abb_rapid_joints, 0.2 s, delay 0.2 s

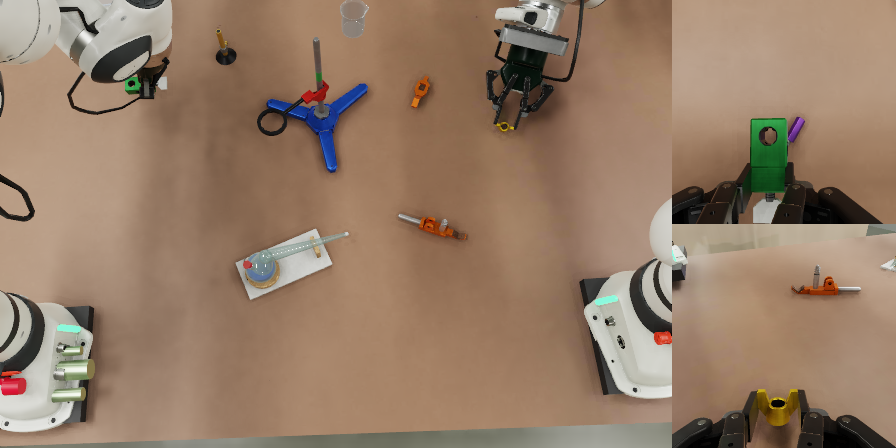R joints -23 54 35 -100 1 98 -147, 398 -369 30, -79 30 -53, 35 94 0, 37. L joints -46 24 21 -129 21 151 -136, 523 364 51, 18 25 -95, 98 2 19, 31. Camera -185 -6 1067, 34 0 -94, -5 -100 -2
T_ROB_R: MoveAbsJ [-23.4,53.7,35.0,-100.4,1.0,97.8,-146.7], vmax, fine, tool0;
T_ROB_R: g_MoveTo 37.1;
T_ROB_L: MoveAbsJ [-46.2,24.3,21.2,-129.3,21.2,151.2,-135.7], vmax, fine, tool0;
T_ROB_L: g_MoveTo 30.7;

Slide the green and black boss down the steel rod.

T_ROB_R: MoveAbsJ [-25.0,54.3,36.3,-101.8,0.3,99.7,-147.0], vmax, fine, tool0;
T_ROB_R: g_MoveTo 0.0;
T_ROB_L: MoveAbsJ [-42.5,17.9,15.4,-128.6,18.9,144.5,-112.9], vmax, fine, tool0;
T_ROB_L: g_MoveTo 0.0;
